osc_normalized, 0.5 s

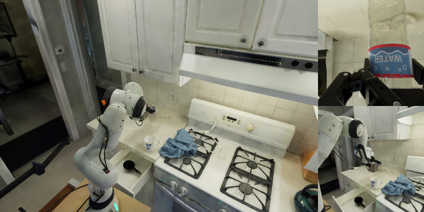R 773 137 164, 79 -30 -53, 36 93 1, 59. Camera -342 -504 980, 76 39 -52, 46 -89 0

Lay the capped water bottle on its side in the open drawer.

[-0.020, -0.019, 0.051, 0.003, 0.009, 0.002, 0.55]
